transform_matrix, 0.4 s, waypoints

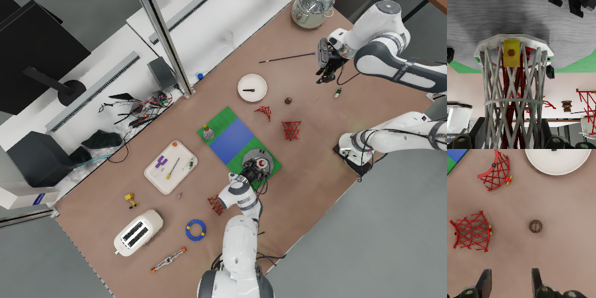R 439 -459 348, -1 13 -99, 69 -72 -10, 42. L 308 1 114, -3 -87 -50, 100 -3 -1, 53. Camera 409 205 1181, 10 -9 -99, -68 -74 0
right matrix: 0.723 0.691 -0.011 0.439 0.686 -0.716 0.127 -0.459 0.080 -0.099 -0.992 0.348; gripper: 0.042
left matrix: 0.007 1.000 -0.027 0.308 0.498 -0.027 -0.867 0.001 -0.867 -0.007 -0.498 0.114; gripper: 0.053

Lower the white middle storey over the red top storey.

right matrix: 0.724 0.690 -0.012 0.438 0.686 -0.717 0.127 -0.459 0.079 -0.100 -0.992 0.348
left matrix: 0.011 1.000 -0.027 0.308 0.498 -0.028 -0.867 0.000 -0.867 -0.004 -0.498 0.106; gripper: 0.013
